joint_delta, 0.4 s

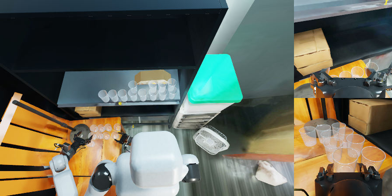R joints -59 80 -30 87 3 -20 -4, 302 265 50, 39 77 -51, 89 -45 0, 54. L joints 114 -60 -83 -114 -28 23 54, 297 440 250, 74 -33 -58, -39 -92 1, 88. Camera -3 -12 1447, 43 -1 -90, -6 -100 -1

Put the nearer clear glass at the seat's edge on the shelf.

R430419538647546462602489
